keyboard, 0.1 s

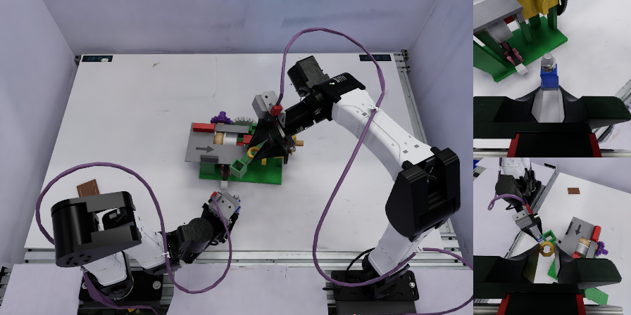R 23 711 410, -88 36 -31, -34 -1 94, 30. L -33 913 342, 58 33 74, 77 7 -63, 30. Camera 955, -2 88 48, 100 2 0

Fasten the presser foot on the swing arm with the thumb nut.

R> x30 L> f1 w4 x30
